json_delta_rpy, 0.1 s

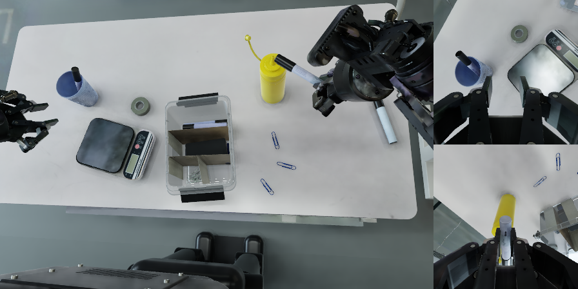R 430 -282 271, 34 27 -90, -81 56 -13, 15. L 375 310 237, 47 -22 -86, -78 -55 -29, 38. Camera 161 -193 851, 24 17 -95, 7 -98 -16

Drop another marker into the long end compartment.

{"right": {"position": {"x": -1.1, "y": 12.7, "z": 3.4}, "rotation": {"roll": -0.2, "pitch": -0.4, "yaw": 2.0}, "grip": 0.00}}
